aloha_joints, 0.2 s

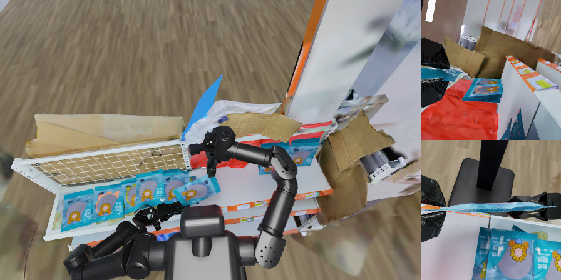R joints -114 -30 92 -101 -40 58 89, 378 -44 326, -34 16 -93, 92 27 -29, 8. L joints 25 70 -19 -121 -125 15 36, 285 88 156, 26 -96 -9, 92 28 -29, 9. Camera -111 -39 1375, 56 -1 -83, -5 -100 -2
[0.431, 1.223, -0.335, -2.115, -2.182, 0.255, 0.634, 0.09, -1.985, -0.517, 1.614, -1.770, -0.705, 1.014, 1.549, 0.08]

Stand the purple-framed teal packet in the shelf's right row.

[0.443, 1.237, -0.329, -2.114, -2.174, 0.268, 0.635, 0.50, -1.986, -0.518, 1.617, -1.773, -0.702, 1.014, 1.551, 0.00]
